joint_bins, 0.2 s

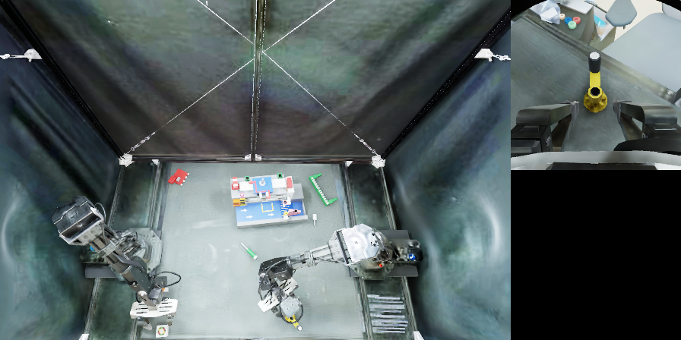R joints 11 27 6 41 80 -130, -211 -122 55, -57 -41 -71, -58 81 0, 39. L joints -48 -13 61 -47 24 -102, -255 332 48, -50 -4 -87, -6 100 -1, 58. Camera -204 28 1219, 43 -3 -90, -1 -100 3

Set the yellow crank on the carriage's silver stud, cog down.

130 128 131 129 123 127 167 128 128 128 128 128 128 240
